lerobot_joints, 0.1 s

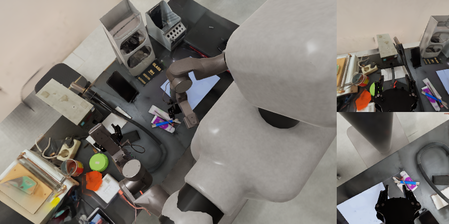R joints 20 26 -63 -91 -48 -10 79, 226 -46 96, -17 13 -98, 47 88 3, 46. L joints 36 14 4 -121 -9 28 0, 367 220 231, 82 -15 -56, -16 -99 2, 70. Camera 56 219 1112, 20 -23 -95, -76 -65 0
{"right_j1.pos": 20.3, "right_j2.pos": 26.0, "right_j3.pos": -63.2, "right_j4.pos": -90.9, "right_j5.pos": -48.2, "right_j6.pos": -10.1, "right_j7.pos": 78.8, "right_grip.pos": 65, "left_j1.pos": 36.3, "left_j2.pos": 14.1, "left_j3.pos": 3.5, "left_j4.pos": -121.2, "left_j5.pos": -9.3, "left_j6.pos": 28.2, "left_j7.pos": 0.2, "left_grip.pos": 100}

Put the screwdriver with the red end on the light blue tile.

{"right_j1.pos": 39.7, "right_j2.pos": 17.1, "right_j3.pos": -86.9, "right_j4.pos": -81.6, "right_j5.pos": -39.8, "right_j6.pos": -12.1, "right_j7.pos": 79.7, "right_grip.pos": 44, "left_j1.pos": 36.3, "left_j2.pos": 14.1, "left_j3.pos": 3.5, "left_j4.pos": -121.2, "left_j5.pos": -9.3, "left_j6.pos": 28.2, "left_j7.pos": 0.2, "left_grip.pos": 100}
